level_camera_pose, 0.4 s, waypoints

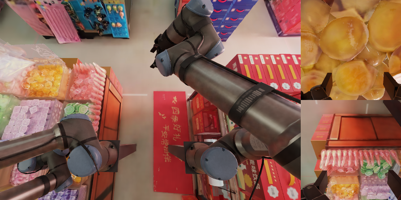R -3 541 395, -50 87 0, -1 0 -100, 87. L -582 959 -118, 4 100 -7, 27 5 96, 77. Camera 1017, -2 95 32, 100 2 0
R499635349450587500499500400087 L355740220504600493527505596077

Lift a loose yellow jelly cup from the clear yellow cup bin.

R499635349450586500499500400087 L354747220502600492522508597088
